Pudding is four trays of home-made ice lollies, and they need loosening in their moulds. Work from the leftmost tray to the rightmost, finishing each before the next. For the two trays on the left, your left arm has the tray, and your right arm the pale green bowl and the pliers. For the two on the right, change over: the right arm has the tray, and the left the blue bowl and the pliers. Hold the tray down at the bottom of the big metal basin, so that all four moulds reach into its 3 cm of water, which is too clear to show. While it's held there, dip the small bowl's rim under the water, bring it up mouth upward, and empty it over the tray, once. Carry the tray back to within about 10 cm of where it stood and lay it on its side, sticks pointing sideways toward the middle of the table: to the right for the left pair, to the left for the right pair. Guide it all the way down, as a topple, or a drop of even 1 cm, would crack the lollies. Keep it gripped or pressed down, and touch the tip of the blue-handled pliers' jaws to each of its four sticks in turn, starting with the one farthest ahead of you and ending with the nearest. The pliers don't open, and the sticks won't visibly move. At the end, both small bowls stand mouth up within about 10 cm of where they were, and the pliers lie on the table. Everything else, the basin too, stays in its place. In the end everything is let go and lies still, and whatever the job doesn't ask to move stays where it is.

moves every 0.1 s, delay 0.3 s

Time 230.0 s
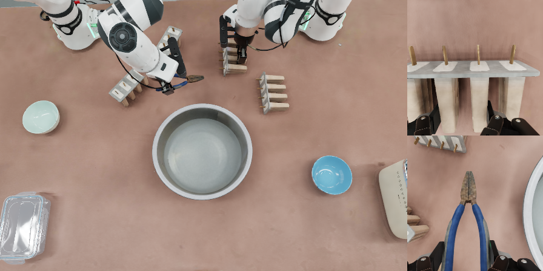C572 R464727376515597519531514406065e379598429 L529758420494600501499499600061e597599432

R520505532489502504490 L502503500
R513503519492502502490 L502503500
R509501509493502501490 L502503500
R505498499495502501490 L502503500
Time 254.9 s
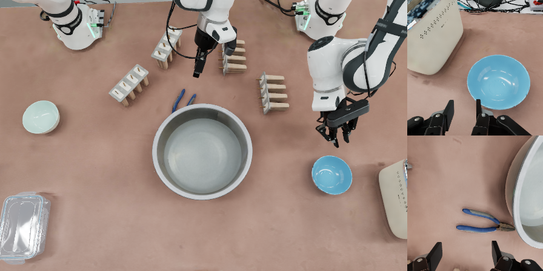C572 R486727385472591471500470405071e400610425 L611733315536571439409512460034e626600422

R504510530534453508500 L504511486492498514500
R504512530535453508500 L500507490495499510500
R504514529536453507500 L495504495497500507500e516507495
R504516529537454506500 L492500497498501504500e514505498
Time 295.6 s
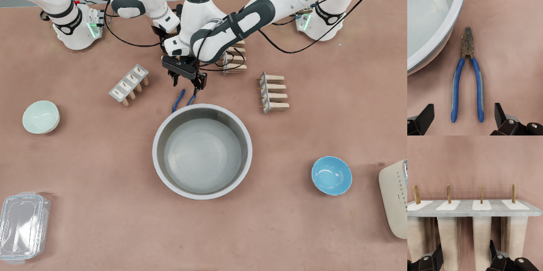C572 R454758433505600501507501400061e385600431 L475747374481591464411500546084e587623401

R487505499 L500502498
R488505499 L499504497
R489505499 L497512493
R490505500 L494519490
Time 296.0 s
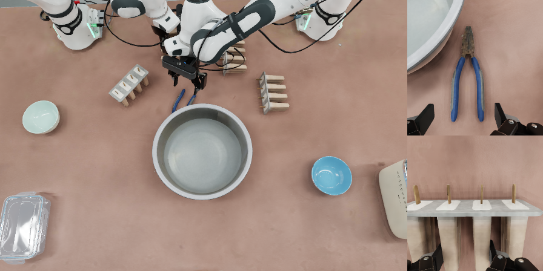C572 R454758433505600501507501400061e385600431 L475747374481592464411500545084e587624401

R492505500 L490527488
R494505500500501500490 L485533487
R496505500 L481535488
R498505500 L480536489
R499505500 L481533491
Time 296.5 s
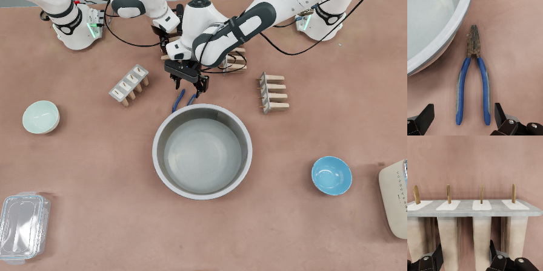C572 R454758433505600501507501400061e385600431 L477750372483592464410500544084e586624401

R500505501 L482528493
R500505501 L484522494
R500505501501501500490 L485517495
R500505501 L486513496
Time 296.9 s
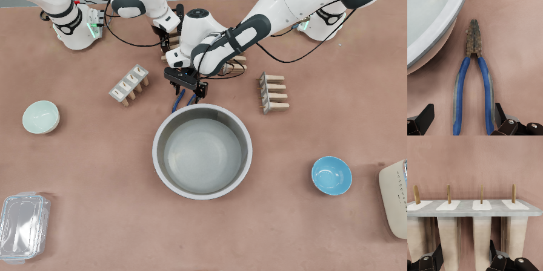C572 R454758433505600501508500400061e385600431 L476757370483592465411501545084e584629398

R500504501 L486511496
R500505501 L487510496
R500504501 L487510496
R500504501 L489510498
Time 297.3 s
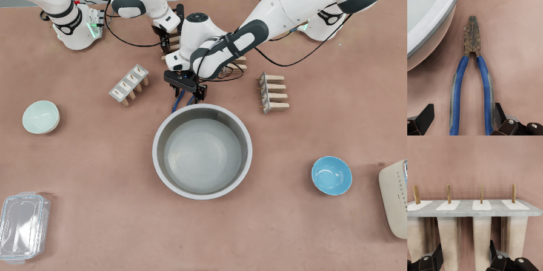C572 R454758433505600501508500400061e385600431 L475759369483592466411500545084e582632397

R500504501 L493509499
R500504501 L496506499
R500504501 L499502498
R500504501 L501498498
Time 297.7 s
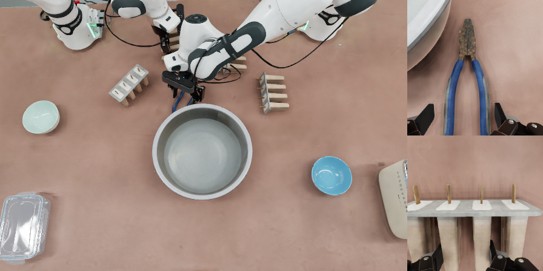C572 R454758433505600501508500400061e385600431 L473761369481592465411499546084e581634396

R500504501 L502496499
R500504501 L503496500
R500504501 L503496500
R500504501 L503496500
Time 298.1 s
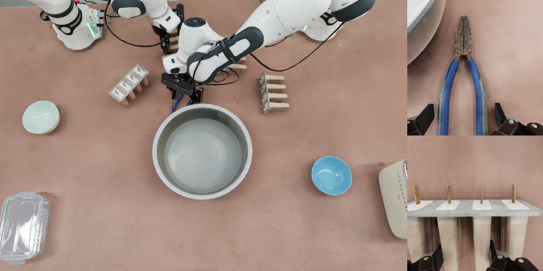C572 R454758433505600501508500400061e385600431 L471763368481592465411498546084e581636395

R500504501 L503496501
R500504501 L502496501
R500504501 L502496501
R500504501 L503497501
R500504501 L503498502
R500504501 L504500502
R500504501 L504501502
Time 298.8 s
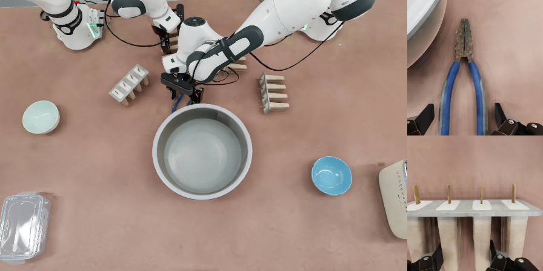C572 R454758433505600501508500400061e385600431 L471762368481591464411499546084e581636395

R500504501 L503501502
R500504501 L502500501
R499504501
R499504502
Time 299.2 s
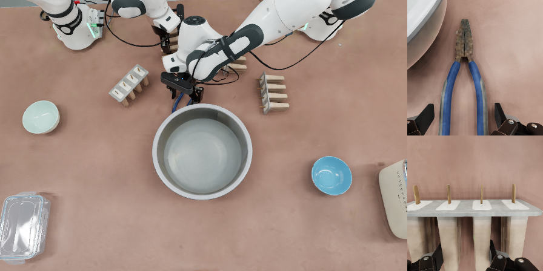C572 R455758433506600501508500400061e385600431 L472762368481591464411500546084e581635396

R499504502
R499504502
R499504502
R499504502
R499504502
R499504502
R499504502
R499504502
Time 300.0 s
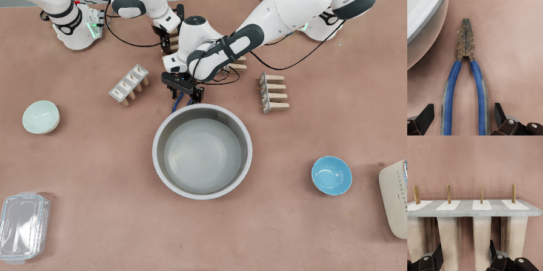C572 R455758433506600501508500400061e385600431 L472762368481591464411500546084e581635396

R499504502
R499504502
R499504502
R499504502 L500501500500500500470
R499504502 L500501500500500500470
R499504502 L500501500500500500471
R499504502 L500501500500500500489
R499504502 L500501500500500500489
R499504502 L500501500500500500489
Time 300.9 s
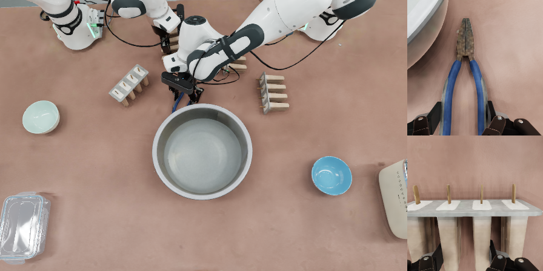C572 R455758433506600501508500400061e385600431 L472762368481591464411500546065e581635396

R499504502
R499504502
R499504502
R499504502
R499504502
R499504502
R499504502 L500500501
R499504502 L500498501
R499504502 L502493503
R499504502 L503487505
R499504502 L509479509501502498490
R499504502 L514471511502505497490
R499504502 L523465510503510493490
R499504502 L532462508503515490490
R499504502 L541463507505519488490
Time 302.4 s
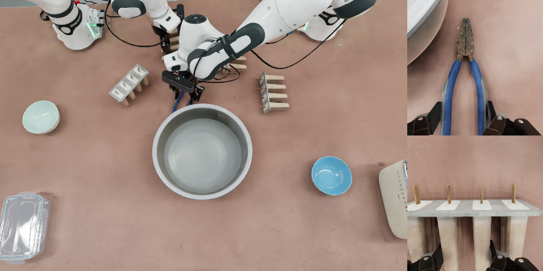C572 R455758433506600501508500400061e385600431 L473760371482592467411499546065e583633396

R499504502 L547465508506522486490
R499504502 L551466511507524486490
R499504502 L552466513508525487490
R499504502 L553464517509524488490
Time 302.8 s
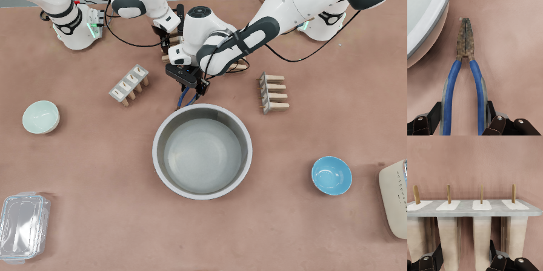C572 R455758433506600501508500400061e385600431 L483752375487596476419504559065e591626397

R499504502 L555463519509523488490e541466520
R499504502 L556462524507521489490e540462528
R499504502 L557461528506518491490
R499504502 L550464538503515493490
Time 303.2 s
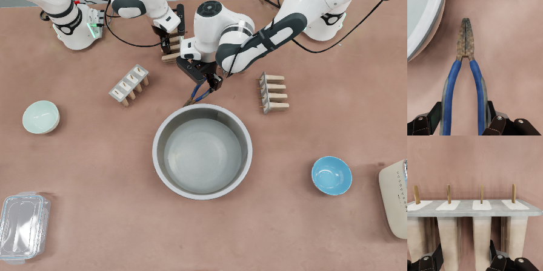C572 R455758433506600501508500400061e385600431 L499745381496599490435505576065e604619399

R499504502 L544468545500513495490
R499504502 L527477552499513497490
R499504502 L514484557498514499490
R499504502 L496491557499518501490e494483526
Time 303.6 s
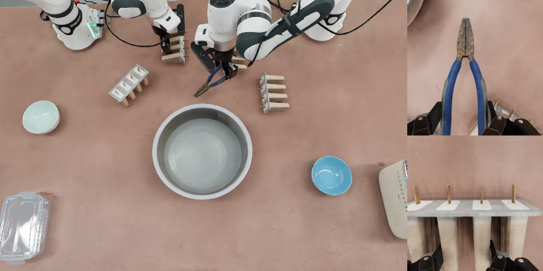C572 R455758433506600501508500400061e385600431 L515737394503600499447503585065e614611405

R499504502 L482494556500521503490e485490517
R499504502 L474495546502521504490
R499504502 L470494538502521504490
R499504502 L470492525502517505490
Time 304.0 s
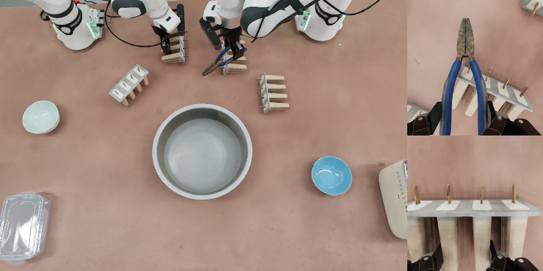C572 R455758433506600501508500400061e385600431 L520736412506600499457504590065e617606411

R499504502 L472492516502513505490
R499504502 L476491505502509505490
R499504502 L478491499502506504490
R499504502 L479490497502504504490
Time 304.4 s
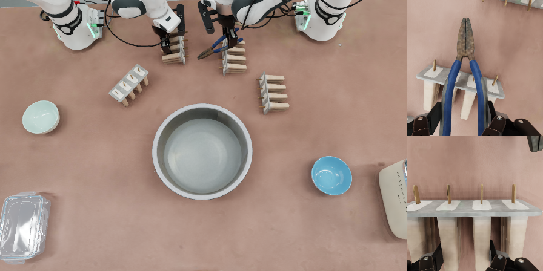C572 R455758433506600501508500400061e385600431 L517737425506600499474502596065e613606412

R499504502 L479490497502503504490
R499504502 L478489498502503504490
R499504502 L478488498501503504490
R499504502 L481489498501503504490
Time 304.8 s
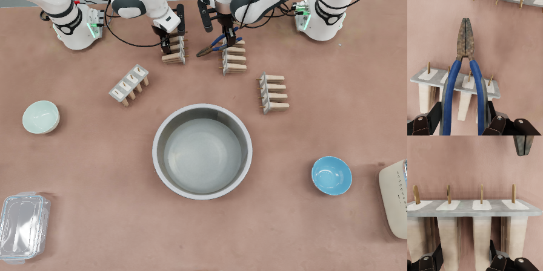C572 R455758433506600501508500400061e385600431 L517738426506600500477502597065e611606412

R499504502 L486492498501502503490
R499504502 L493496499
R499504502 L498499500
R499504502
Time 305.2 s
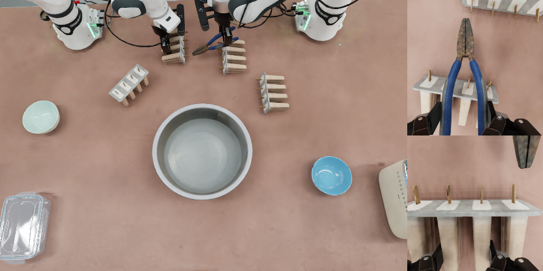C572 R455758433506600501508500400061e385600431 L512735425502600500479500598065e611606412

R499504502 L501501502
R499504502 L501501502
R499504502 L501501502
R499504502 L501501502
R499504502 L501501502
R499504502
R499504502
R499504502
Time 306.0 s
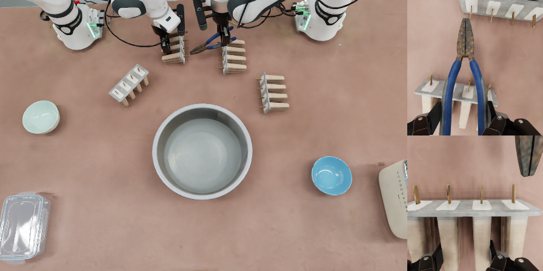C572 R455758433506600501508500400061e385600431 L511735425501600501480500598065e611606412

R499504502
R499504502
R499504502
R499504502
R499504502 L499500499
R499504502 L497500498
R499504502 L492500497
R499504502 L487500496
R499504502 L481500494
R499504502 L478500493
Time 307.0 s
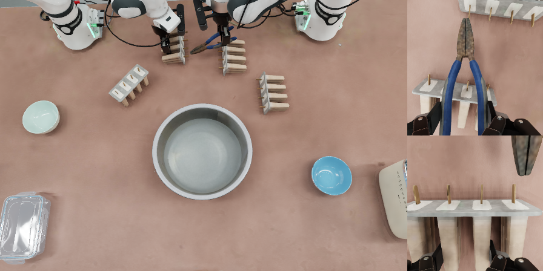C572 R455758433506600501508500400061e385600431 L511735426502600501480499598065e611606411

R499504502 L480501494
R499504502 L484503495
R499504502 L488506495
R499504502 L491507495
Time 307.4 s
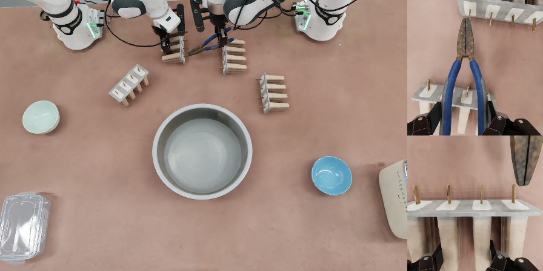C572 R455758433506600501508500400061e385600431 L508736425502600501480499598065e607607411

R499504502 L492507495
R499504502 L493506494
R499504502 L495505495
R499504502 L497503495
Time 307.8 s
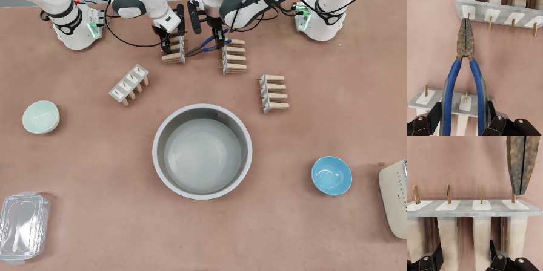C572 R455758433506600501508500400061e385600431 L506739425502600502480498598065e604608410

R499504502 L499502496
R499504502 L500502498
R499504502 L502502499
R499504502 L504502501
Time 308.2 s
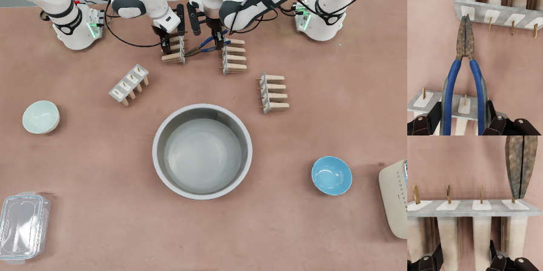C572 R455758433506600501508500400061e385600431 L506740425502600503479497598065e603609410

R499504502 L505502501
R499504502 L505501501
R499504502 L504501500
R499504502 L504500499497499501490
R499504502 L504500499497499501490
R499504502 L504500499497499501490
R499504502 L504500499
R499504502 L503499499
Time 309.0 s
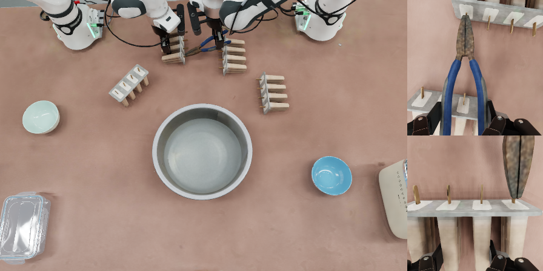C572 R455758433506600501508500400061e385600431 L506740426502600503480497598065e603609410

R499504502 L501499498
R499504502 L500499498
R499504502 L499499497
R499504502 L498499497
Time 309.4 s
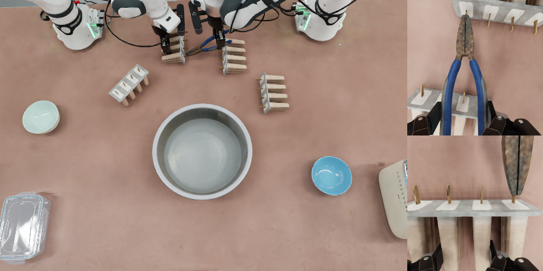C572 R455758433506600501508500400061e385600431 L507740426502600501479499598065e604609410

R499504502 L498499498
R499504502 L498499498
R499504502 L498499498
R499504502 L499499498
R499504502 L499499498
R499504502 L499499498
R499504502 L499499498
R499504502 L499499498
R499504502 L499499498
R499504502 L499499498
R499504502 L499499498
R499504502 L499499498
R499504502
R499504502
R499504502
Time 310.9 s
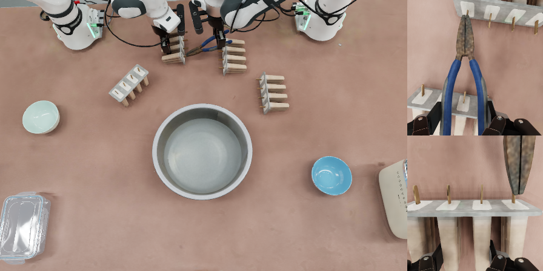C572 R455758433506600501508500400061e385600431 L507740426501600501479499598065e604608410

R499504502
R499504502
R499504502 L500498501
R499504502 L500496501
R499504502 L500492505500501499490
R499504502 L501488508
R499504502 L502486515501500497490
R499504502 L503486521501500495490
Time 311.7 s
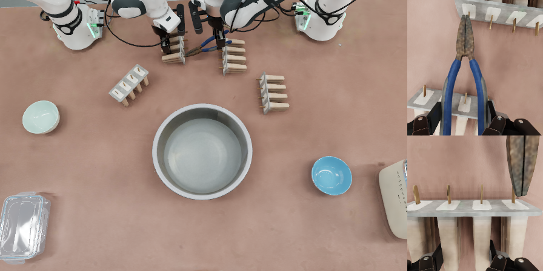C572 R455758433506600501508500400061e385600431 L506740426501600500479500598065e604608410

R499504502 L504490524502499494490
R499504502 L503494525502499494490
R499504502 L503500521502499495490
R499504502 L502504517502499496490
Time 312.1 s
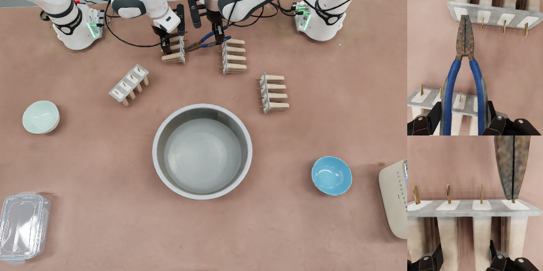C572 R455758433506600501508500400061e385600431 L506736430502600500481501598065e604608411

R499504502 L502508511502498496490
R499504502 L503511506502498497490
R499504502 L502512504502498497490
R499504502 L501511504502499498490
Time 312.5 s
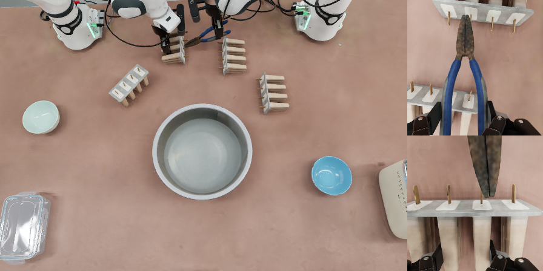C572 R455758433506600501508500400061e385600431 L506737435504600500481501598065e602608412

R499504502 L499508504
R499504502 L498506505
R499504502 L499505505
R499504502 L499504505
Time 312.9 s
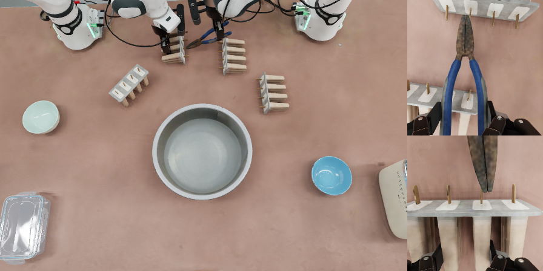C572 R455758433506600501508500400061e385600431 L507739435506600500480501598065e601608412

R499504502 L500504505
R499504502 L500504505
R499504502 L500504505
R499504502 L501503505
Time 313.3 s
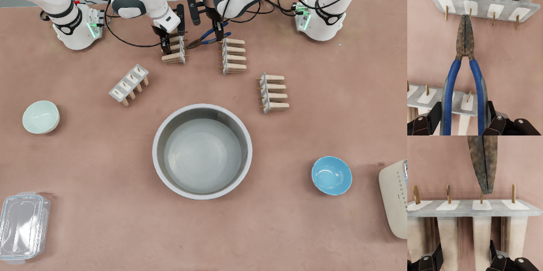C572 R455758433506600501508500400061e385600431 L506739435506600500480501598065e600608412

R499504502 L502502504
R499504502 L502502504
R499504502 L502501504
R499504502 L502501504
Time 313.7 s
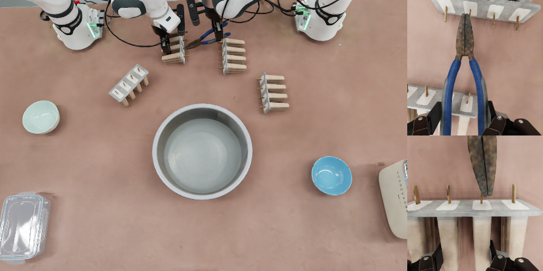C572 R455758433506600501508500400061e385600431 L506740435506600500480501598065e599608412

R499504502 L502501504
R499504502 L502501504
R499504502 L502501503
R499504502 L501501502
R499504502
R499504502
R499504502 L501500498
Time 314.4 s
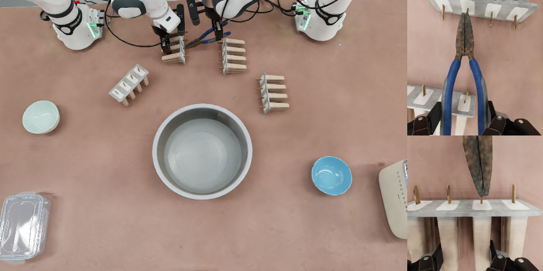C572 R455758433506600501508500400061e385600431 L506740436506600501479500598065e599608412

R499504502 L501500498
R499504502 L501500498
R499504502
R499504502
R499504502
R499504502
R499504502
R499504502
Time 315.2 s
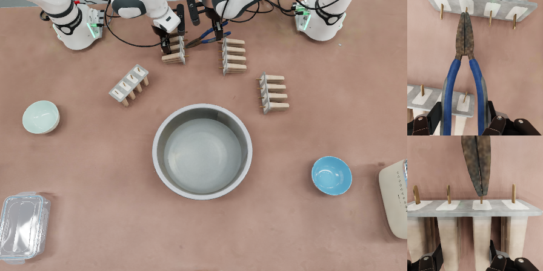C572 R455758433506600501508500400061e385600431 L506740436506600502479500598065e599609411

R499504502
R499504502
R499504502
R499504502 L500497499
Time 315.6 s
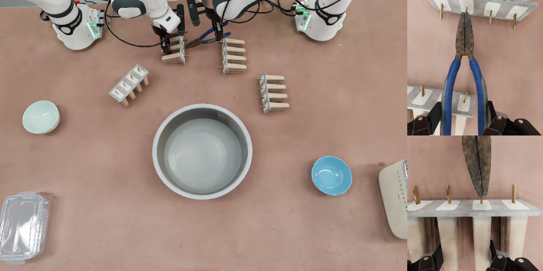C572 R455758433506600501508500400061e385600431 L506741436506600502480499598065e599609411

R499504502 L500495499
R499504502 L500491502499499500490
R499504502 L500488505499498500490
R499504502 L499485514499496500490
R499504502 L498484521499494500490
R499504502 L498488528498491500490
R499504502 L498492532498489500490
R499504502 L498497530497490500490
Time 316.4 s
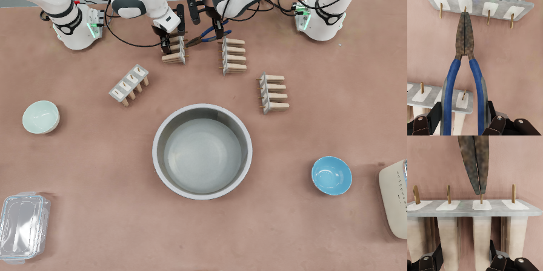C572 R455758433506600501508500400061e385600431 L507738438507600503479498598065e600609411

R499504502 L496500527496491500490
R499504502 L495503519496493501490
R499504502 L494505512496494502490
R499504502 L494508504496495502490
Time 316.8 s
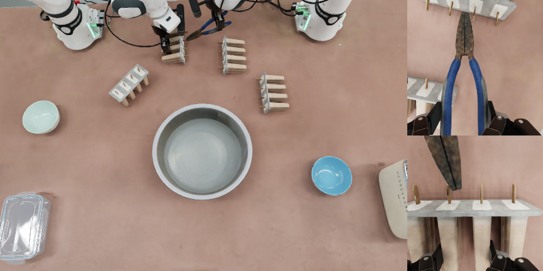C572 R455758433506600501508500400061e385600431 L507737446508600506471497596065e599608412

R499504502 L494510500496496502490
R499504502 L494509498496497502490
R499504502 L493508498496497502490
R499504502 L492504498495498503490
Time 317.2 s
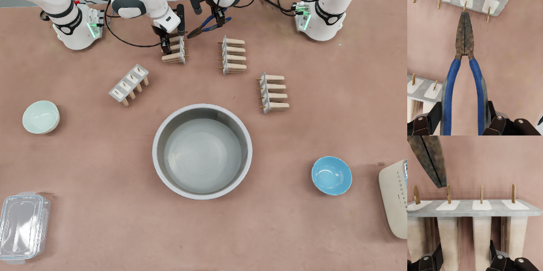C572 R455758433506600501508500400061e385600431 L507739451509599506468497595065e596609413

R499504502 L491502498495498503490e494493516
R499504502 L490500498495498504490
R499504502 L491499498495498504490
R499504502 L491498497495498503490
